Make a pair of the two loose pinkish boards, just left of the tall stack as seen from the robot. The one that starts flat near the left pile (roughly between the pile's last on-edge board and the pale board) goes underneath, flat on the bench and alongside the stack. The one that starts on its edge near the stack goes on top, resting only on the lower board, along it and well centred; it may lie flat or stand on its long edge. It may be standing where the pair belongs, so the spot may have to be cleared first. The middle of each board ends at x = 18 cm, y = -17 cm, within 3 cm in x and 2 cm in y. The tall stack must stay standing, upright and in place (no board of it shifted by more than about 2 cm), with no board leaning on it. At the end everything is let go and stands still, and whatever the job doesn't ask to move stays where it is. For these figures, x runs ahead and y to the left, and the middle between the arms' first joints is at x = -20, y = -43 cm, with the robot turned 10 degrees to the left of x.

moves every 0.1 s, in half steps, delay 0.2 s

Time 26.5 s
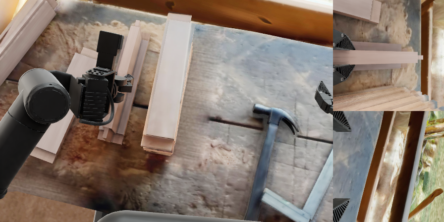C577 R608692318497557582600497506108e571653190 L472712323511588546597499477024e413647236

hold
hold
hold
hold
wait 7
L502498500500498500527
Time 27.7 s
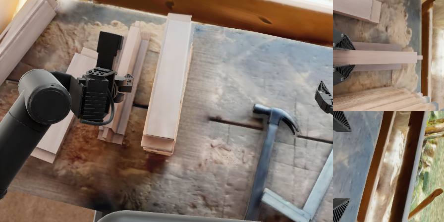C577 R608692318497557582600497506108e571653190 L472712324511588546597500477024e413647236

L502498500500498500526
L504498497500500498523
L501500496500500500509
L496486488
L497474480
L493450471
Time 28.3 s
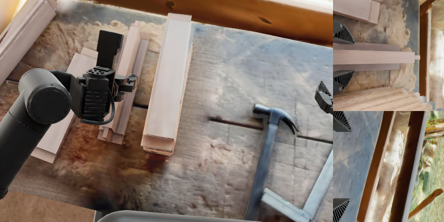C577 R608692318497557582600497506108e571653190 L472711324511588547598500478049e413647236

L489434461
L487426460500502500500
L489424457
L489438467
L492456475
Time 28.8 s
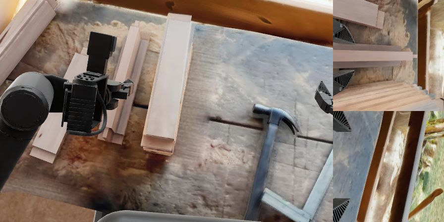C577 R608692318497557582600497506108e571653190 L470693314511588546597500478049e410646232

L494478487e476486500
L497494496e482488503
hold
hold
hold
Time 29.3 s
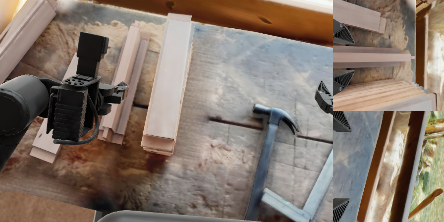C577 R608692318497557582600497506108e571653190 L469688311511588547597500478049e407644231

hold
hold
hold
hold
hold
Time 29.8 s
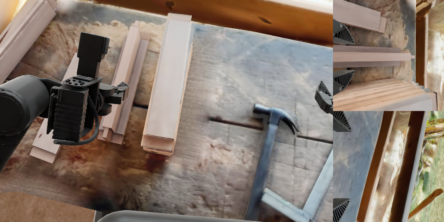C577 R608692318497557582600497506108e571653190 L469688311511588547597500477049e407644231

hold
hold
hold
hold
hold
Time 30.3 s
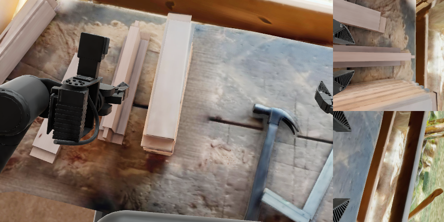C577 R608692318497557582600497506108e571653190 L469688311511588547597500477049e407644231

hold
hold
hold
hold
hold
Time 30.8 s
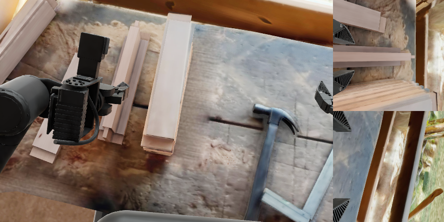C577 R608692318497557582600497506108e571653190 L469688311511588547597500477049e407644231

done
